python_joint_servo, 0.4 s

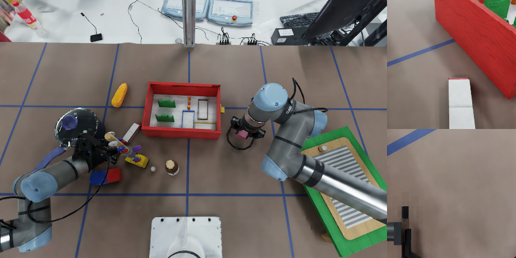R joints 36 -66 99 -85 113 91, 447 -239 57, 1 -1 -100, -48 -88 0, 41. L joints -16 -90 -99 -157 -67 -44, 405 288 50, 61 -36 -71, -51 -86 0, 41. Camera 188 -20 788, 36 -1 -93, 0 -100 1
right.servo_j([0.634, -1.149, 1.729, -1.480, 1.978, 1.593])
right.gripper.move(0.041)
left.servo_j([-0.287, -1.574, -1.719, -2.738, -1.169, -0.774])
left.gripper.move(0.041)

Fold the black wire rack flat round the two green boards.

right.servo_j([0.753, -0.958, 1.635, -1.807, 2.141, 1.327])
right.gripper.move(0.001)
